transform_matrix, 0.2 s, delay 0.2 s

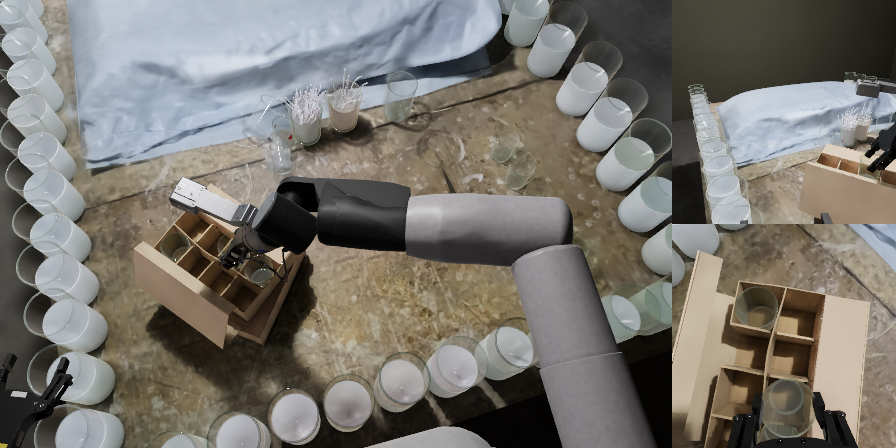R 509 128 179, 31 35 -88, 75 -67 0, 47. L 363 427 294, 90 -36 -26, -37 -93 0, 70. Camera 119 56 1093, 38 -11 -92, -29 -96 0
right matrix: 0.588 0.746 0.314 0.509 0.658 -0.666 0.351 0.128 0.471 0.000 -0.882 0.179; gripper: 0.047
left matrix: 0.240 -0.372 0.897 0.363 -0.098 -0.928 -0.359 0.427 0.966 -0.001 -0.259 0.294; gripper: 0.070

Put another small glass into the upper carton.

right matrix: 0.588 0.746 0.311 0.508 0.660 -0.665 0.350 0.128 0.468 0.000 -0.884 0.170; gripper: 0.036
